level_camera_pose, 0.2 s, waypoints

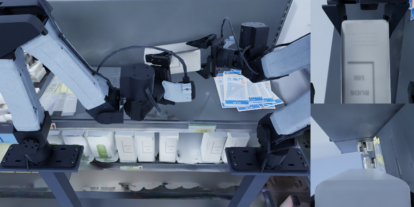R 113 404 625, -86 19 48, 13 98 -15, 71. L 42 393 531, 47 5 88, 14 98 -13, 98. Camera 581, 0 70 71, 100 0 0
R528601406414519548513598485071 L511598383547505588514598487098

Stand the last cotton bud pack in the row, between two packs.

R528600407414519548513598485052 L511598383548505588515598486098
